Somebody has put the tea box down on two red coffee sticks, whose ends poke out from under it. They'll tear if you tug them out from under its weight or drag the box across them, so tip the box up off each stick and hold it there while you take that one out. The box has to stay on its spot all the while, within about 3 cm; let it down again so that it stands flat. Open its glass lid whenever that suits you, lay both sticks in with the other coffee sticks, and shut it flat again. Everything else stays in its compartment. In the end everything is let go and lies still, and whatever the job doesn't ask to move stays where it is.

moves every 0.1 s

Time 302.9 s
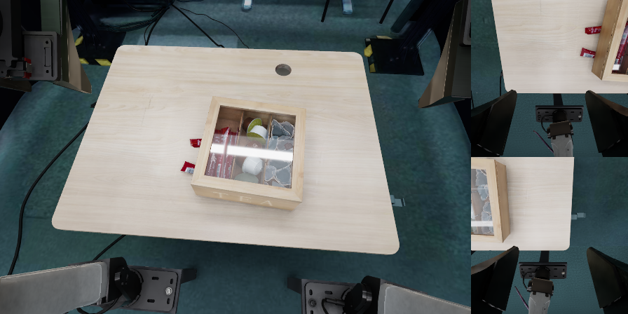C565 R569566297503590544600501491087 L432562310507588546599497490087

R494506499506492496473 L518514497498501501461
R489512498513485493473 L536529495496502501461
R484514497519478490483 L551538492495502502478
R482505502526474487500 L553534494499500502500
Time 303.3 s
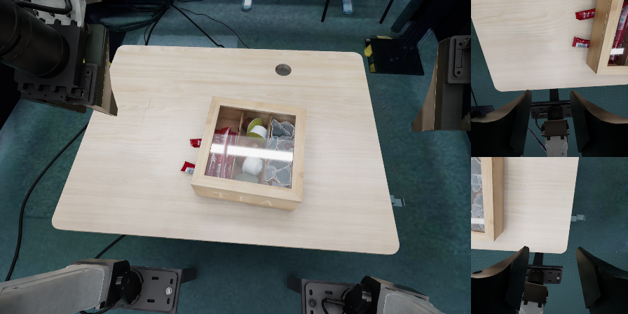C565 R567574293502589545600498499060 L442572308509593536599497484049

R481501509530471487500 L550530496501497502500
R480503512529470487500 L549531498501495502500
R480504513529470487500 L550532499501495501500
R478503514529469487500 L551534499500495501500
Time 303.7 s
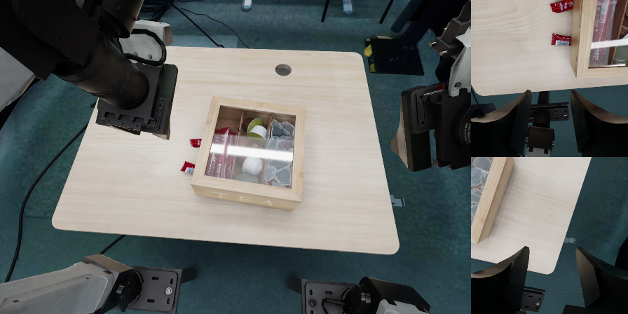C565 R562582291497575566595482525060 L462586304507595531598500478049

R478501513530469487500 L547536500499495501500
R477499513530469487500 L544539501498495501500
R475498511530468487500 L529539503499494501500
R474497510530468487500 L517536504501494500500
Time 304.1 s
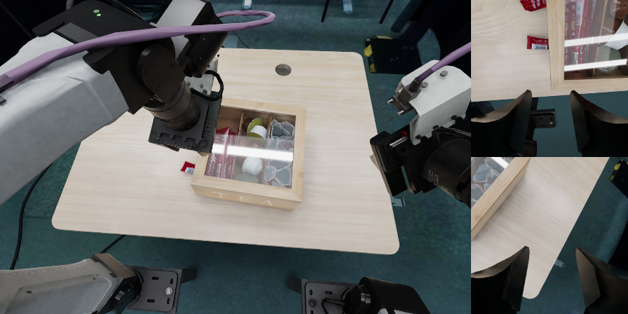C565 R557589291486560578583464543060 L474599302505596527598501478049

R473497509530467487500 L506533506503495500500
R473497508530468487500 L504530507503496499500
R473497506530468487500 L504525507503498499500
R474497504531468486500 L504521507503498499500
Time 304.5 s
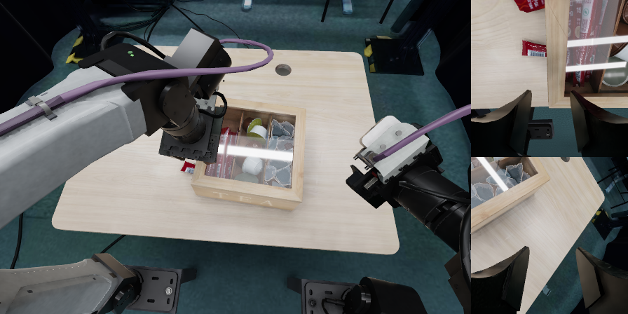C565 R551595291469545584564445553060 L474609302504596527598502480049

R474497503531468486500 L504516506503498499500
R473497502531467486500 L503514504
R471497500531467486500 L502509504
R470496498532466486500 L501505503
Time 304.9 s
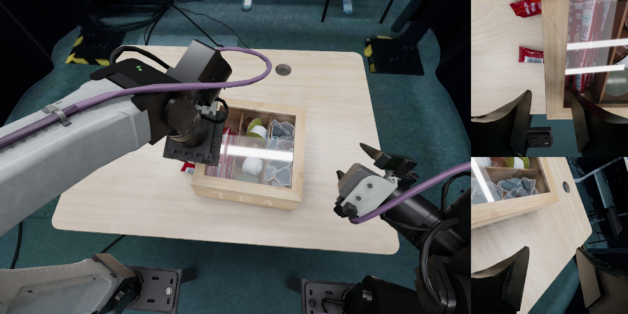C565 R546601291451532581542427554060 L475613303505596529598501480049

R470497496532466486500 L501502502
R471497495533466486500 L500503500
R474496495529470487500 L499503500
R477495495525475489500 L499503499
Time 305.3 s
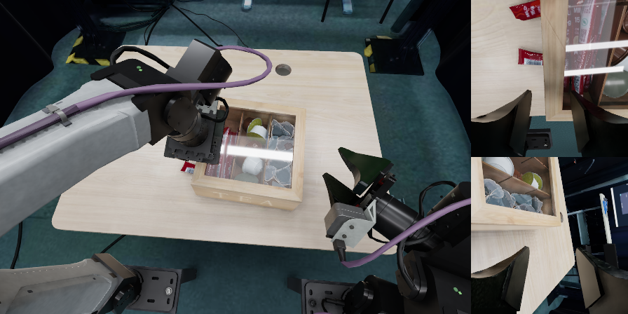C565 R541605291435523573522414546060 L475613304505595530598500481049

R483491496520482493500 L499502499
R489490496515488496500 L500502499
R492490496510492498500
R494492497506494499500
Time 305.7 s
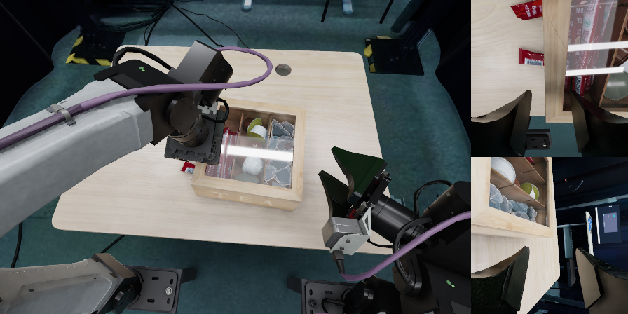C565 R538604292428518567511407536060 L475613304504595530598501482049

R495495497504495500500
R496495497503496500500
R497496498502497500500
R498498498
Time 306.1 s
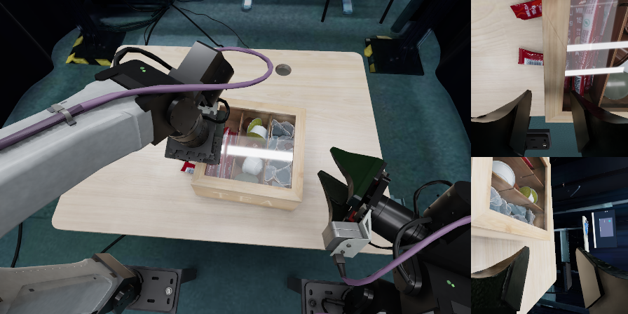C565 R537603291426516565509406533060 L475613304504595530598501482049

R499498499
hold
hold
hold
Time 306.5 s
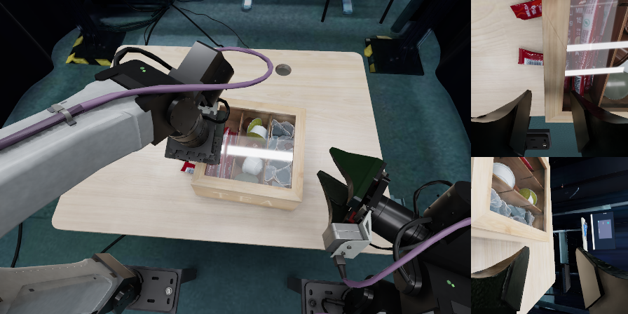C565 R537602291425516565509406533060 L475613304504595530598501482049

L501501499500501500460
L503502499500501499460
L502502499500501500469
L500502499499501500478
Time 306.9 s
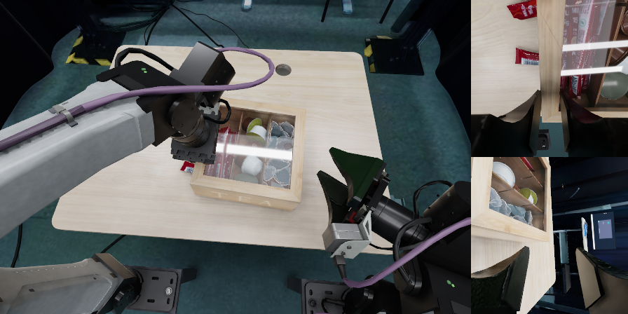C565 R537603291425516565509406533060 L476613304505595530598501482024

L500497500496501501477
L500493500493500501477
R499499500 L501484502488500502490
R498499499499499500500 L501475503484500502490
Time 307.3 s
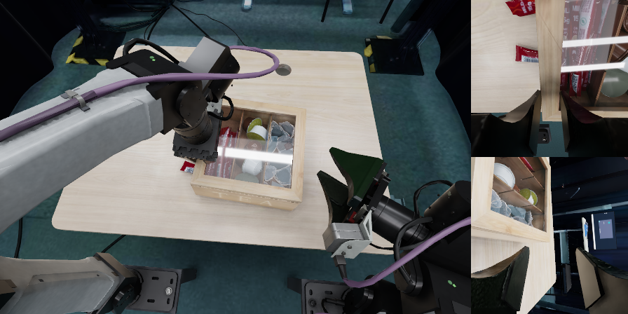C565 R537602291425516565509406533060 L477612304502597523598502482024

R497500500 L501467504481500502490
R495500501 L500464504479500501490
R494502503 L499466503480500501490
R493503506 L497469502482500500490
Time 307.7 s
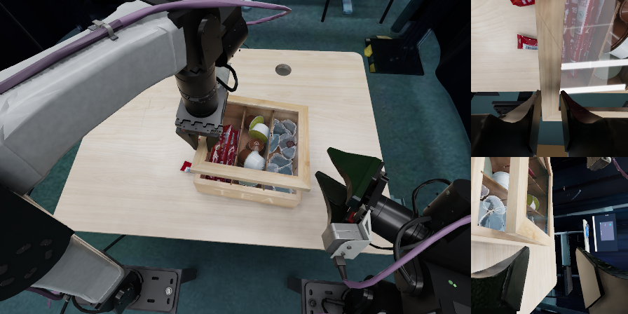C565 R536602291424516563509406534060 L478605307499600506598502482024

R493503509 L496477499488500499490
R493504511 L496484497493500499490
R494506512500504500500 L496488496496500498490
R495508512500504500500 L496489496497499498490
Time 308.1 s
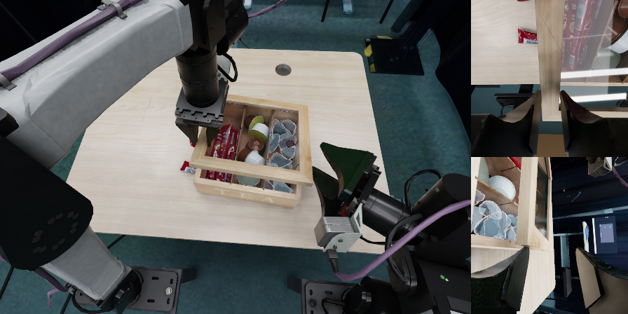C565 R533601293424517563508406534060 L478603309497600498598502482024

R492508511500503501500 L496489496497500498490
R491507510 L498489495497500498490
R492507510501503501500 L499490495497500498490
R496504510502505500500 L498493495497500498490
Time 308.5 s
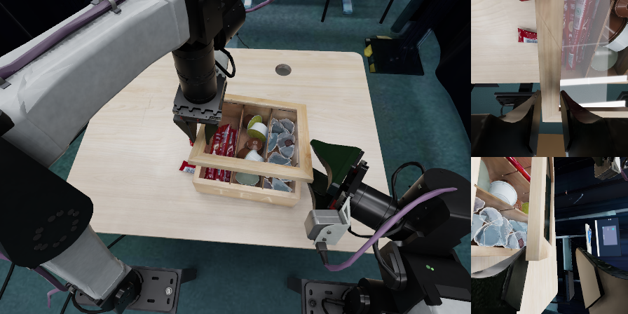C565 R530603295423517561508407536060 L478601309498600498598502483024

R497503509502505500500 L498496494
R498504508502504500500 L498497494
R498507507501504501500 L499498495
R497509506501504501500 L499498495
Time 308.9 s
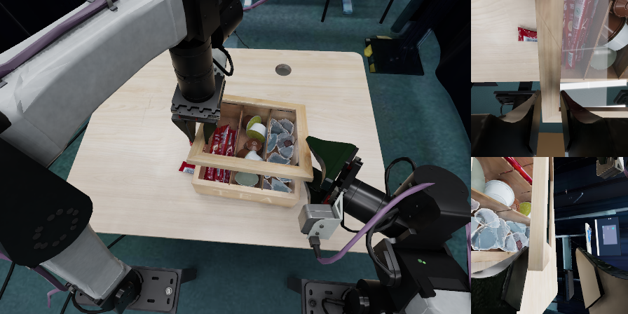C565 R528604297423517562508407536060 L477600309499600497599501483024

R497507504502503501500 L500499495
R499504503503503501500 L500499496
R501501503503504500500 L500499496
R501502501502503500500 L500499496
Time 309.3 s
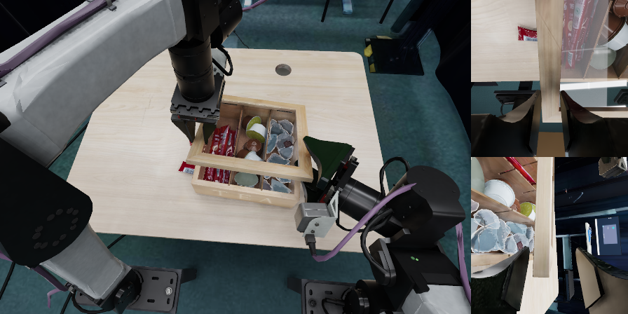C565 R527605298424517562508407535060 L477600309499600497599501483024

R501502501502503500500 L500499497
R501503501501503501500 L500499497
L501499497
L501499498
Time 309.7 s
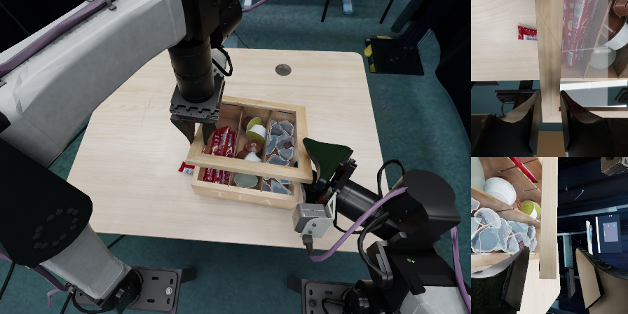C565 R527606298425517564509407535060 L477600308499600496598500482024

R501497501
R500498500
hold
hold
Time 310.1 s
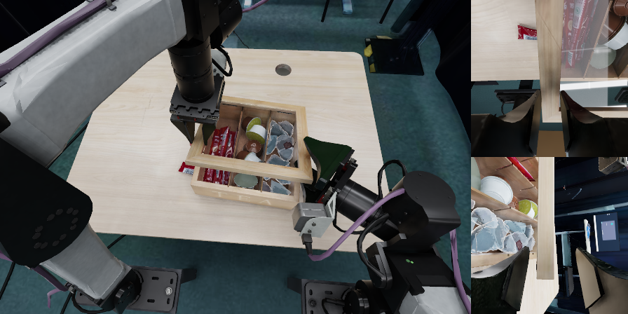C565 R527606298426516565510407534060 L477600308499600496598500483024

hold
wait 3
R500501500500499500478 L500500500500500500526
R500501500500499500478 L500500500501500500526
R500500500500499500487 L500500501501500501522
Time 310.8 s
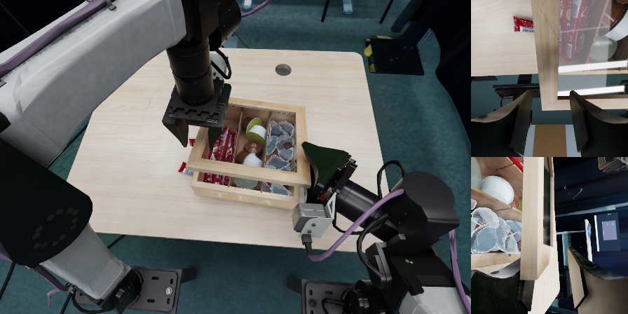C565 R527606298426516565510407535038 L477600305500600491598498482048

R499497500 L500502510505499501500
R499497500 L500502512506499501500
R499497500 L500502512506499501500
R499497500 L500502512506499501500
R499497500 L497491515507499501500
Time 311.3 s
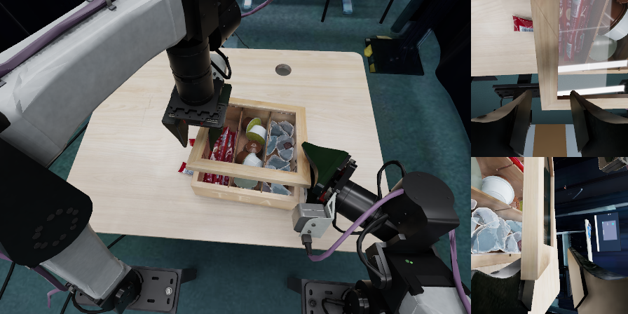C565 R527606298426516565510407535038 L477600305500600491598498482048

R499497500 L494478517507500500500
R499497500 L472481509515502498500
R499497500 L447492495519504497500
R500491504495500500500 L429503485523506497500
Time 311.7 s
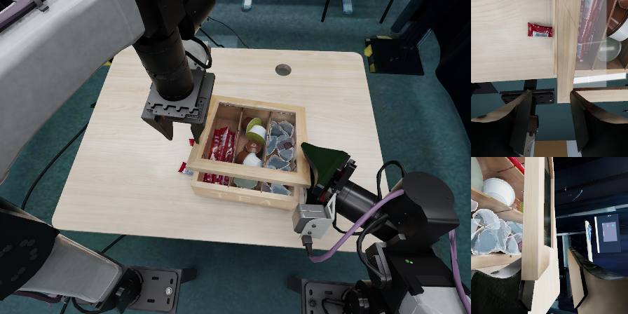C565 R527606298425516564510407535038 L468594305504600505598497482048

R501484508488500501500 L430502492529508495500
R503473516478499503500 L451506505527513494500
R506470520470499504500 L468512512522518495500
R507474522463497507500 L488517517515524495500
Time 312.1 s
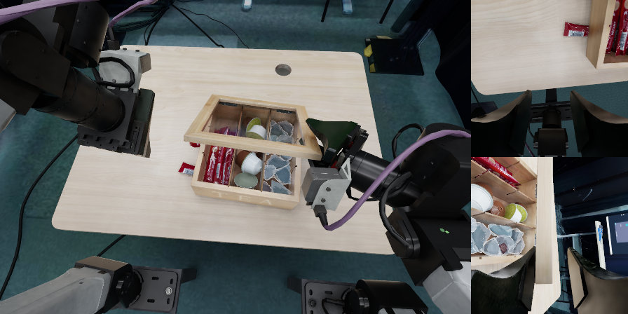C565 R528593305423524559511414549038 L449594300510595529597498475048

R506479520460495509500 L498519516511527494500
R506486520459494512500 L505517516509528493500
R505488519459494514500 L508516514509528493500
R504490520461497517500 L511516513508529493500
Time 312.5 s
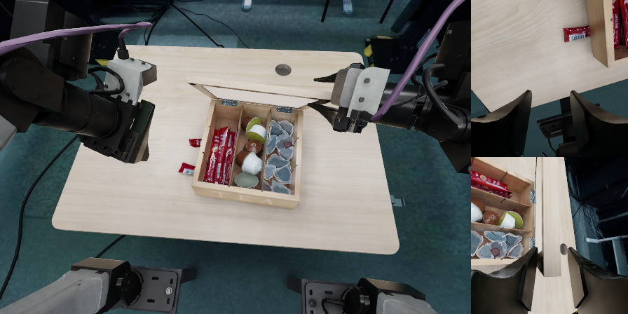C565 R530584318417533546516436575038 L448598302521593531588496453048

R504491521462499519500 L512517511507529493500
R504493523462502521500 L513517511506528492500
R504493527461504522500 L513518510506528492500
R503496530460506522500 L514520510505528492500
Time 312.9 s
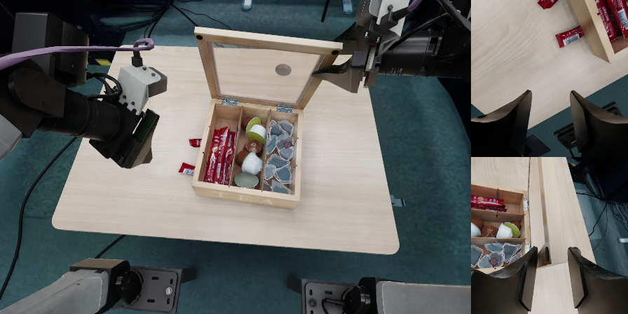C565 R533580332413530538526463589038 L450601303533590529574495432048

R503497532459507522500 L514523509503528493500
R503503532459509521500 L514524509503528493500
R504507531458510520500 L513523508503528492500
R505511531460511518500 L513523507503528492500
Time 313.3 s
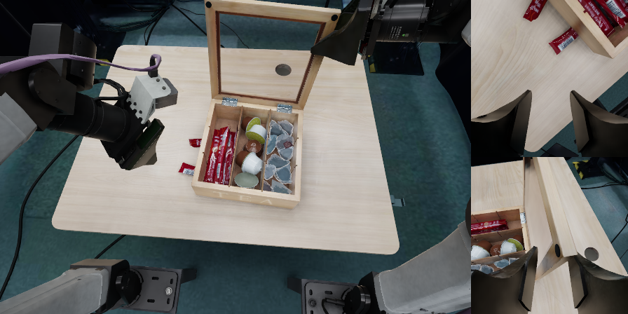C565 R533580344411526537538498593038 L453605305542588522554495416048

R506512533463511516500 L513523506502528492500
R506514528467508513500 L514523505502528492500
R505514523471505510500 L513523503502528492500
R503511511477503507500 L511517501501520492500
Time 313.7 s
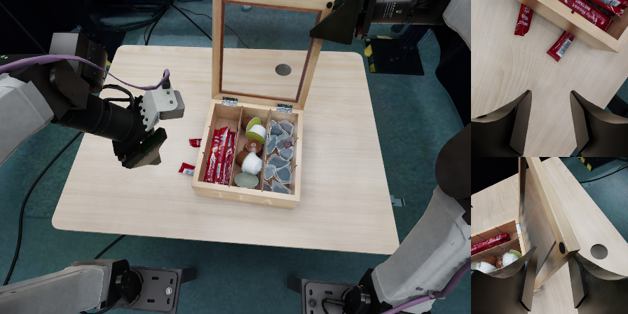C565 R535582356411526537543522588038 L456610307549586512531496405048

R501510498481502505500 L509512500500513493500
R500509490484501504500 L508508499499507494500
R500509491487501503500 L507508498498504495500
R500509492488501503500 L506508497497503495500
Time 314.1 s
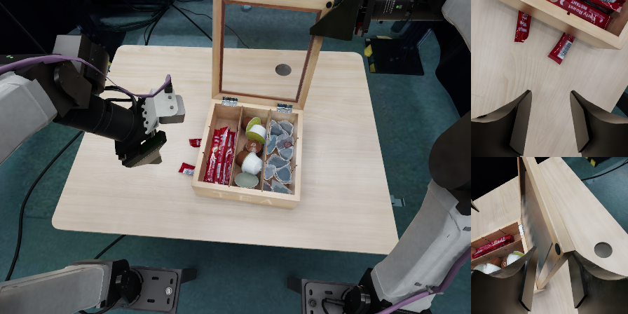C565 R535581356411526536543528586038 L456611307551585511524498403048

R500510493489501503500 L506508497496502495500
R500509494490501502500 L505507497497501496500
R501508496493500502500 L503505497497500497500
R501506497495500501500 L502503497
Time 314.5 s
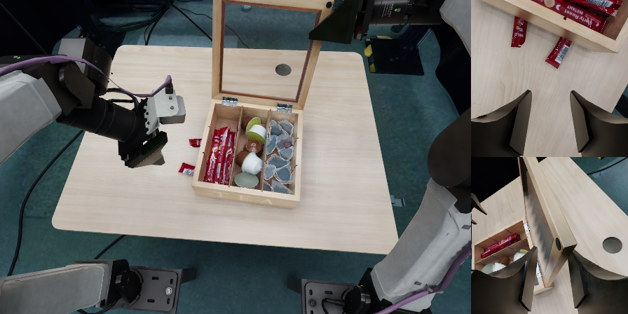C565 R535584354410528535543536583038 L458612307555583508522495403048

R501502499 L501503498
L500503498
R500497500 L500502499
hold
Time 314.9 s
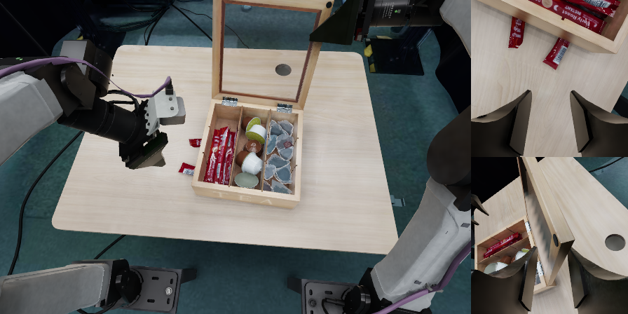C565 R535584354410528534543538582038 L458613307555583508522494403048

hold
R513496494 L501503500501505500500
R526492489 L502506501501510499500
R537490485 L503508501502514498500
R527500473501498497500 L505510502502518497500
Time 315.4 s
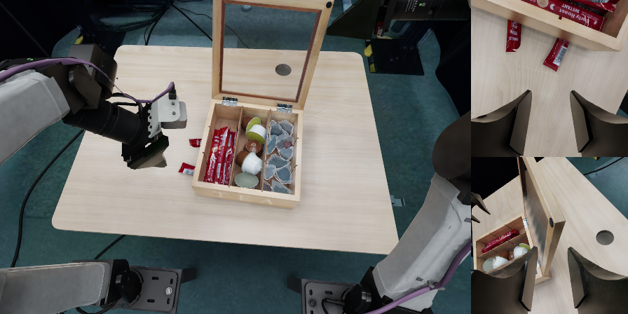C565 R544580353411528537545534583038 L458616307557582503514494401048

R511512460499495494500 L506508502503521496500
R491520452499492492500 L506507502504523496500
R481518449501490489500 L506504503505523496500
R483506458505492489500 L505498504505519496500
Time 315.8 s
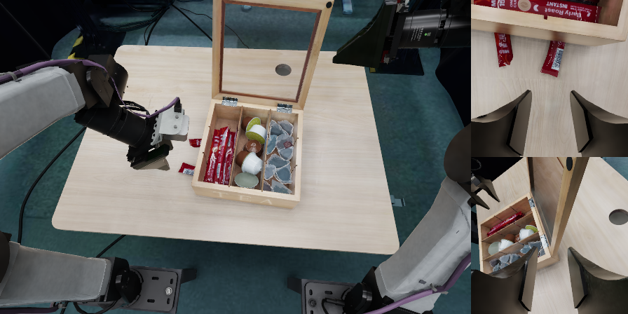C565 R545588342411532531542537583038 L460621307559580492494495400048

R482501460508491487500 L505498503504519496500
R482505458508491486500 L506500503504520496500
R484509463506493487500 L505499501503517497500
R484512462506493486500 L505498500502515497500
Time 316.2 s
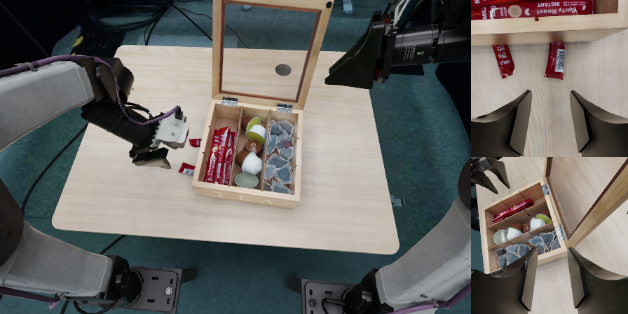C565 R541590330411538526539532586038 L461623308560579485477499403048

R485513463507492485500 L505496499501513498500
R488511470508493486500 L504495500501510498500
R488511470509493486500 L504495498500507499500
R488514467510492485500 L504493497499505499500
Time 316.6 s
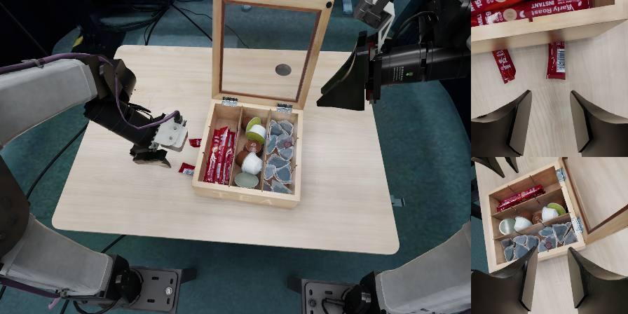C565 R536594320414545521536527589038 L461624308560578482470502405048

R490513471509493486500 L503493497499503499500
R489513471509493486500 L503493497498502500500
R489515469510493485500 L503493497
R491515472508493487500 L503494498
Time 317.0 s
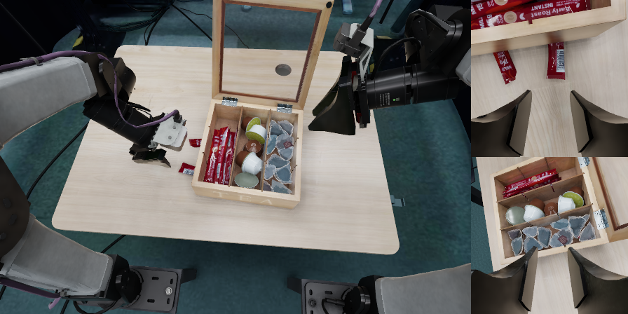C565 R532598310417553517533522592038 L462623308560578482469502405048

R490514471509493486500 L503496498
R490516470509493486500 L502499498
R492516472508494487500 L501500498
R492515471508494486500
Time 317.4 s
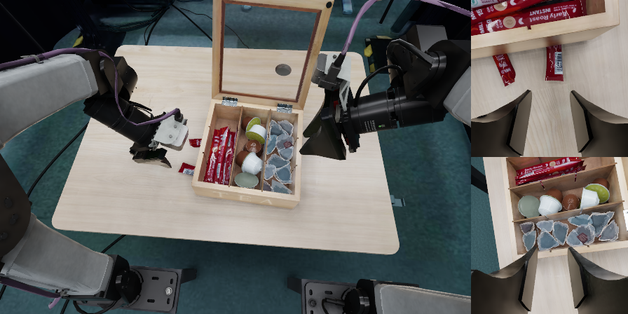C565 R528602300421559513528516595038 L462622307559578480468500405048

R492517471508494486500
R493517473507495487500
R492516472507495487500
R493518471507496486500
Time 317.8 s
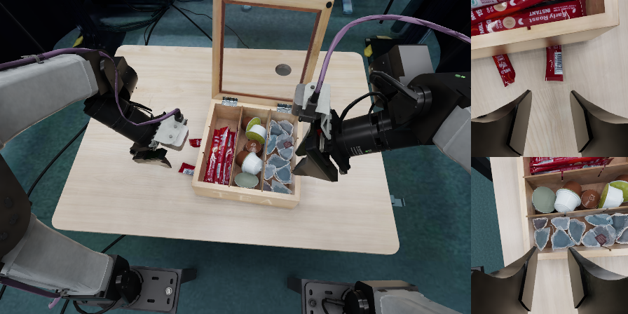C565 R524605292425565510522510597038 L462622307559578480468500405048

R494516475506497488500
R495517475506497488500
R495518477506498488500
R496517481505498489500
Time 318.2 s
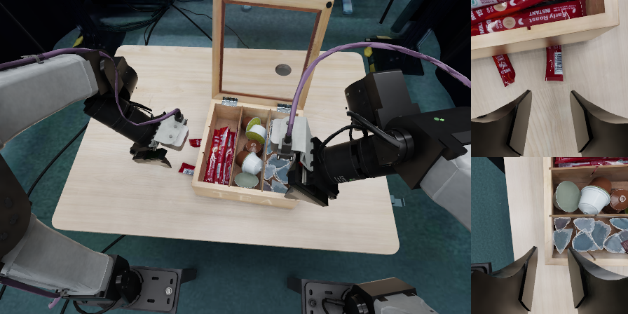C565 R520610280431572506515507599038 L462622307559578480468500405048

R499517490506500492500
R501518500506502494500
R501522502505502495500
R500520504505502496500
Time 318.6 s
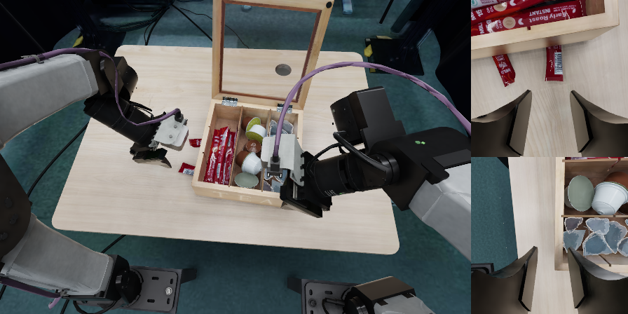C565 R519615277433574505514506599038 L462622307559578480468500405048

R500519506506502497500
R500518506506502497500
R500517505505502497500
R500515506505501497500
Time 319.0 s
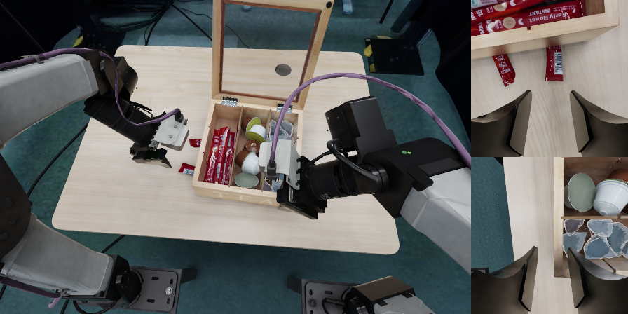C565 R518618278433574507515505599038 L462622307559578480468500405048

R500514505505501497500
R501515504504501497500
R501516503504501496500
R501515503503501496500
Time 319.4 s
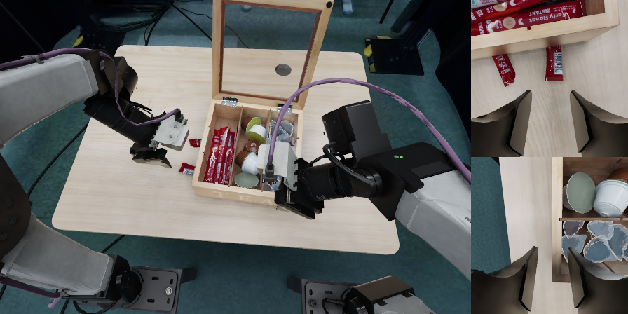C565 R518621278433574507515504599038 L462622307559578480468500405048

R501513503503501497500
R502510504503502497500
R502509503504501497500
R502508502503501497500
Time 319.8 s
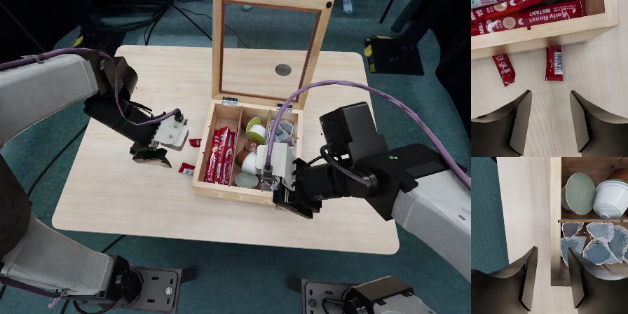C565 R517622279433574507515504599038 L462622307559578480468500405048

R503508501503501497500
R503508501503501497500
R503506501503501497500
R501502503503501498500
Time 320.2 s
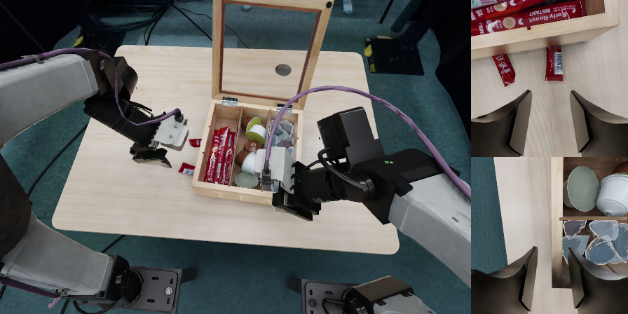C565 R518624278435576508516503599038 L462622307559578480468500405048

R500499503
R500498502
R500498500
hold
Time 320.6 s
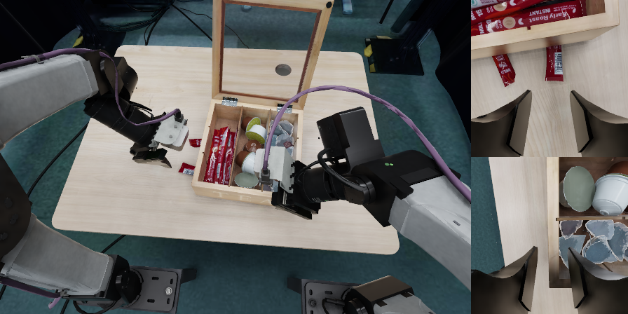C565 R518624279436576510516500599038 L462623307559578480468500405048

hold
hold
hold
R500500500499499500461
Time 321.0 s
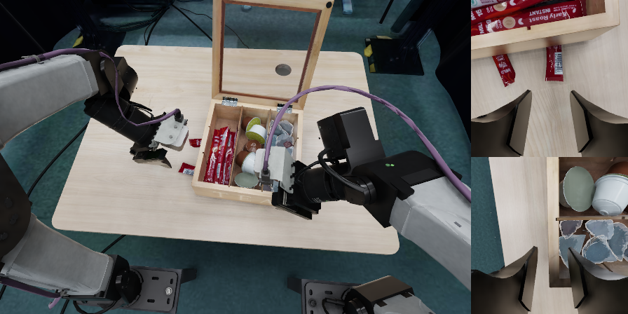C565 R518624279436576511516500599038 L462623307559578480468500405048

R500500500499498500461
R500500500499498500481
R500500499498498500488
R500498500497498500488 L506505496
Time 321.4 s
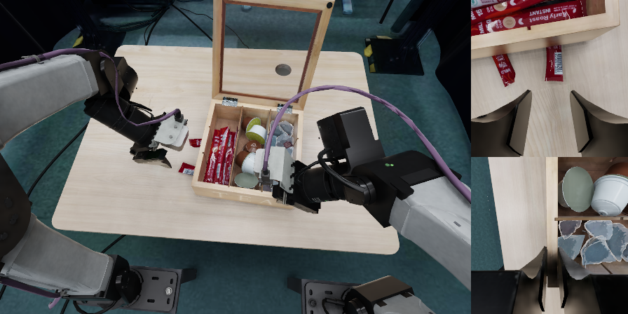C565 R518624279436576511516500599012 L462623307559578480468500405048

R500496501497498500488 L513511492500499499500
R499491503495499500490 L519515491
R499489503494499500490 L520512497
R499489503495499501490 L517506504503497499500
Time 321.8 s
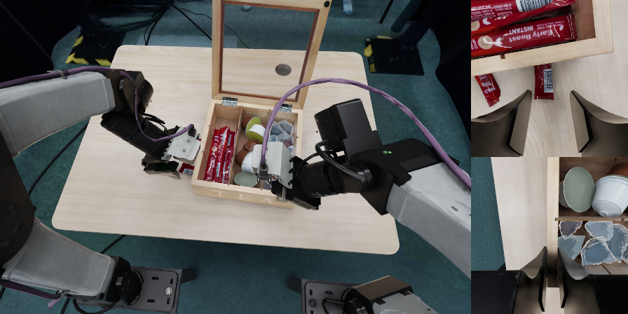C565 R518622280437577507514503599012 L467629302558578476466497406048

R499489503494499501490 L513506506504497498500
R499487503494500501490 L510506506503497498500
R498487503494500501490 L508505505503498498500
R498487502494500502490 L506504506503498498500
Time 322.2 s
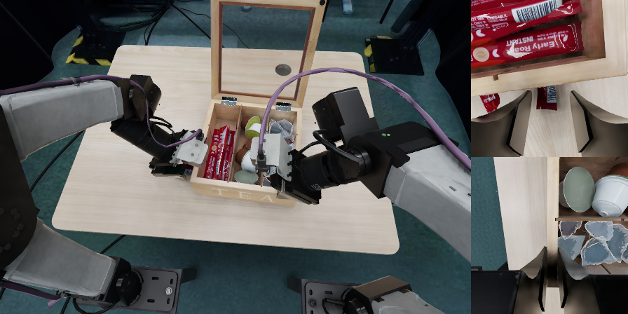C565 R518620281438578503514507599012 L470631302558578478467498406048

R499488502495500502490 L505505505502498498500
R499488502495500502490 L503505504
R499490502495500502490 L503506504
R498491501496500502490 L503508504
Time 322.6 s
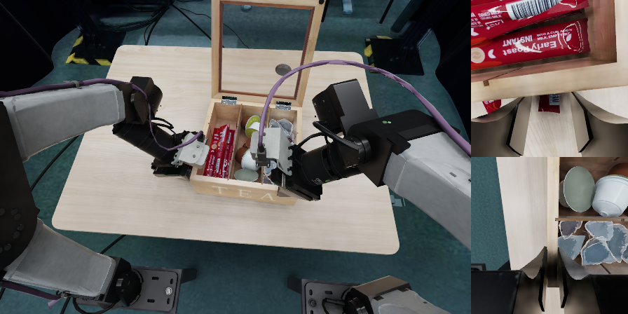C565 R518619282438579501514510599012 L470633303559578480468500405048

R498492501497500502490 L503507503
R498493500497501502490 L503506502
R498493500497501502490 L503505501
R498493500497501502490 L503505500
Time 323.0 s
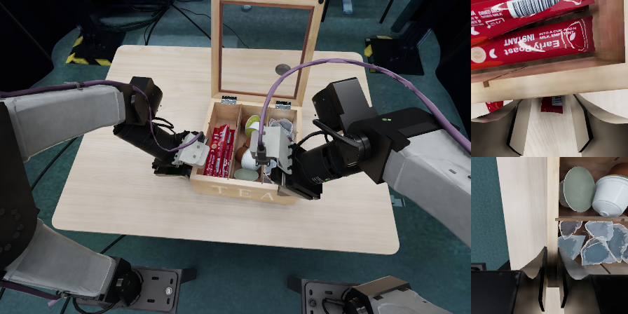C565 R518618282438579500514511599012 L470634304559579482468502405048

R498493500497501502490 L503505499
R498494499498500502490 L503505499
R498495499 L502504499
R498496499 L501502499
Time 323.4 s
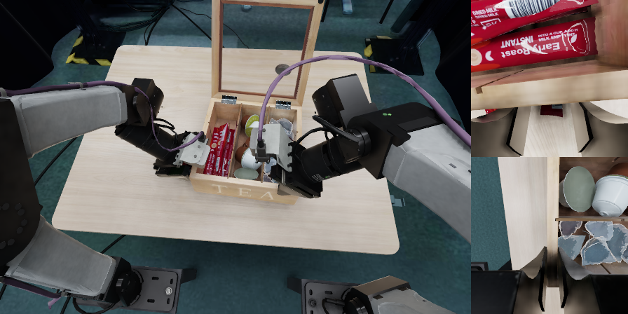C565 R518618282438579499514512598012 L471634304560578481469501405048

R498497499
R498497499
R499497499
R499498499
